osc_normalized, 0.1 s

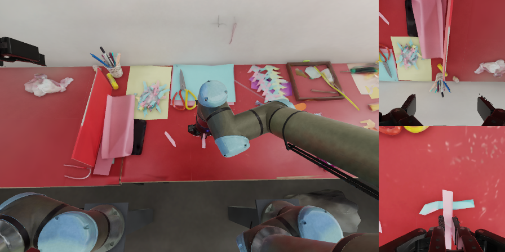R 329 -54 47, 0 0 -100, 0 -100 0, 13. L 371 377 438, 49 0 -87, 0 100 0, 87. Camera 70 14 758, 39 -1 -92, -2 -100 1

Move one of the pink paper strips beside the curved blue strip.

[0.000, -0.014, -0.012, -0.001, 0.004, 0.017, 0.71, 0.000, 0.000, 0.000, 0.000, 0.000, 0.000, -1.00]
